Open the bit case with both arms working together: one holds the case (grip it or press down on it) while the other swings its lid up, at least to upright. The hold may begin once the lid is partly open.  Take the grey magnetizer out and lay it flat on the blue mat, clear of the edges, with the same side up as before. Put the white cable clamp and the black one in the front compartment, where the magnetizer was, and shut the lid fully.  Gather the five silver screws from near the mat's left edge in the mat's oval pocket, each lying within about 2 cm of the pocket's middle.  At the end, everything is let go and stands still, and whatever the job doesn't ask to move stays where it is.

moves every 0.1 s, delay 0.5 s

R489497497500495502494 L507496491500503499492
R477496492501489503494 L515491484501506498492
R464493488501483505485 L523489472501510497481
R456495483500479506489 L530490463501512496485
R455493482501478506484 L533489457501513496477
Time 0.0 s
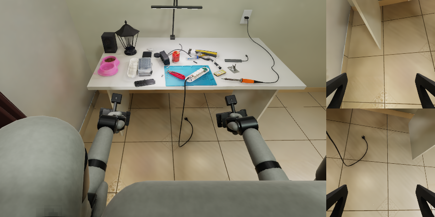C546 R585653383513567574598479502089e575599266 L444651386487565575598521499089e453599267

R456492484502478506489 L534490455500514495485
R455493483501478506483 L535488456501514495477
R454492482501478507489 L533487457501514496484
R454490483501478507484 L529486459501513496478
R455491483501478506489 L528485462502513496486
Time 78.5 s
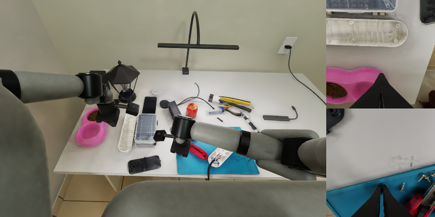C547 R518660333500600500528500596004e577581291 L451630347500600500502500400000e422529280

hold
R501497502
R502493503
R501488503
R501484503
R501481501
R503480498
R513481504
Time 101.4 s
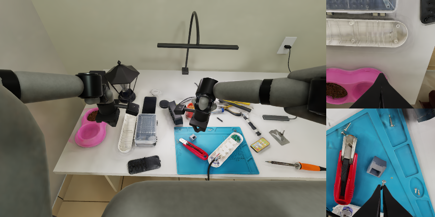C547 R539647355499600499539501592003e579548303 L451630347500600500502500400000e422529280

R495513499
R492513498
R495509501
R496508501
R495508500
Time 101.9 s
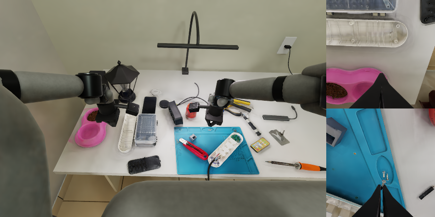C547 R555650363501600501527498596003e581545302 L451630347500600500502500400000e422529280

R495508499
R496506500
R497505501
R496503501
R495502499
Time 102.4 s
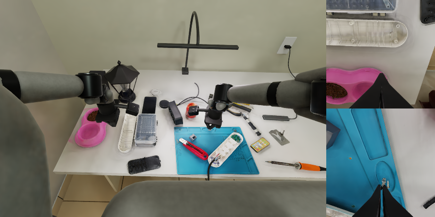C547 R555656363501600501526499596003e580549303 L451630347500600500502500400000e422529280

R494501499
R494501499
R495501499
R495501499
R496500500
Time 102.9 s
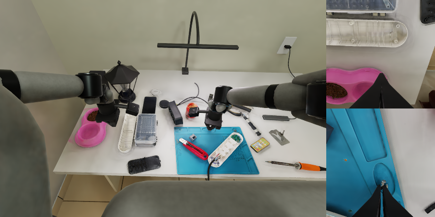C547 R556658364501600501526499596003e579550303 L451630347500600500502500400000e422529280

R498500500
hold
hold
hold
R500500500500500500514
R500500500500500500509
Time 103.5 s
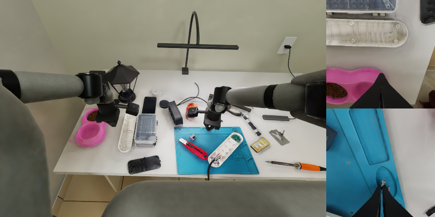C547 R554658363500600500526500597003e579550303 L451630347500600500502500400000e422529280

R500500500500500500506
hold
hold
hold
R501498501
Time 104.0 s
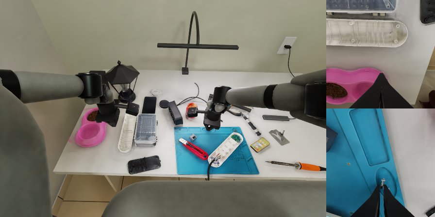C547 R554658363500600500526500597008e578550303 L451630347500600500502500400000e422529280

R502496502
R503494502
R503493502
R503491502
R505490501
R506488501
R506487500
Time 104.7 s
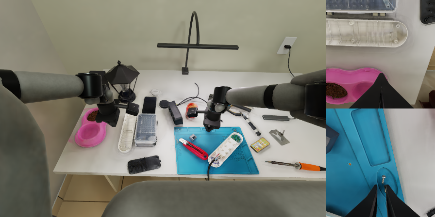C547 R554658363500600500525500597011e579550303 L451630347500600500502500400000e422529280

R502486498
R498484497500502500500
R485490492500507503500
R478496490501512505500
R472501488502514506500
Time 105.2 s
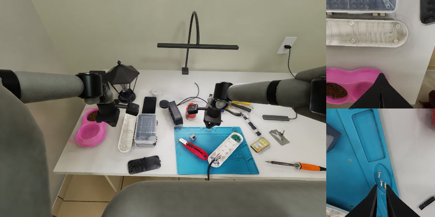C547 R554653365500600501525499597011e580548303 L451630347500600500502500400000e422529280

R473504485501514505500
R474504485500514505500
R474503486500514505500
R472503485501514506500
R471504484501513506500e503530492
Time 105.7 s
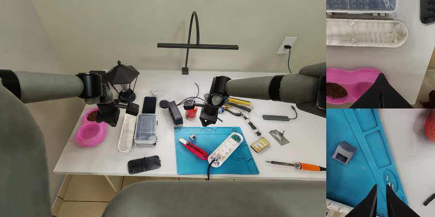C547 R546648362495600503535499594011e581546302 L451630347500600500502500400000e422529280

R472504483500513505500
R474505483499513505500
R472504483499513506500
R468502485500513506500
R477505490499512504500
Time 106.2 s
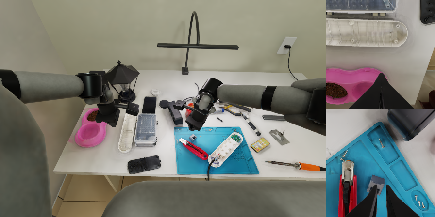C547 R530648357485599509557501582011e582556301 L451630347500600500502500400000e422529280

R485508494497511503500e481528481
R496507498497511502500e476546468
R496510492496510502500e478536472 L504497500
R493513487495505502500 L504500501
R496508495498505501500 L502502501
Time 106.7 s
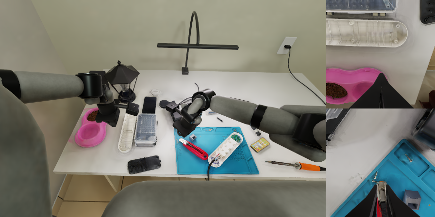C547 R517650351479597514574506567011e581571296 L451630347500600500502500400000e422529280

R502503503499505500500e488512491 L501503501
R501504501499505501500
R497502497
R499499498
R501497501
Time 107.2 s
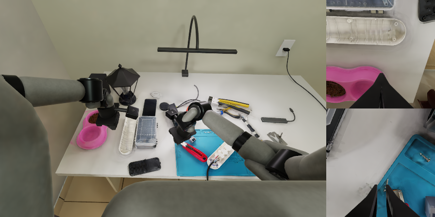C546 R517657348478597513584512553011e574588284 L452630345500600499502499400000e423528280

R501498501
hold
R501498500
R501498501
hold
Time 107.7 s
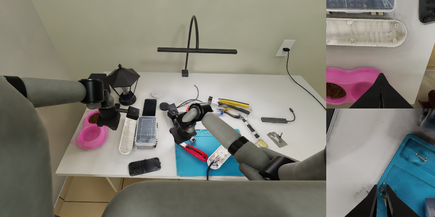C546 R518658349477597513587514548011e571591282 L453631345500600500501500400000e423528281

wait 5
R500501500
R499503500
R499504500
R499505499e493504496
R498504499e491506495
R496503497
R496502497
R499502498
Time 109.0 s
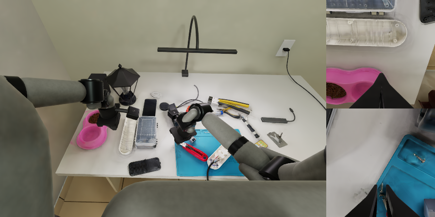C546 R518659349478597514587513548011e571591282 L453631345500600500501500400000e423528281

R498501498
R499501499e495503497
Re495503497
R498501497
R498500498
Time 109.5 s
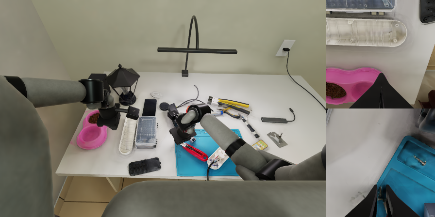C546 R518660350478597514587512548011e569593281 L453631345500600500501500400000e423528281

R498501497
R498500497
R499500498
hold
hold
